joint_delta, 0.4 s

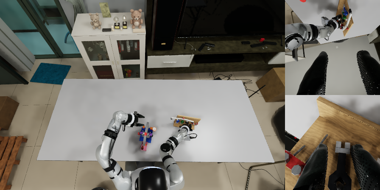R joints -57 7 -96 25 71 -13 -25, 380 -332 50, 55 -52 -65, 18 84 -52, 29. L joints -124 55 -116 25 92 -5 74, 319 35 335, 9 -72 -69, 98 -6 19, 35. Camera 28 42 1169, 49 -1 -87, -1 -100 0

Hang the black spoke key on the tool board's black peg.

R486578508365488504439501 L491617458318505461344501
